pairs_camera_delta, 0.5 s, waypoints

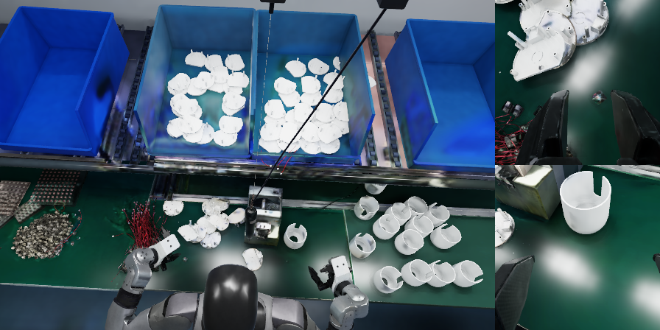R 241 321 951, -33 -29 90, 94 -23 27, 81. L -242 290 1004, 46 10 88, 49 80 -35, 27. Camera 1117, 3 -56 -83

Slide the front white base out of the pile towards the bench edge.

L: position x=+57 y=-8 z=+39 rotation rx=-5.0 ry=+4.8 rz=+33.7 grip=-1
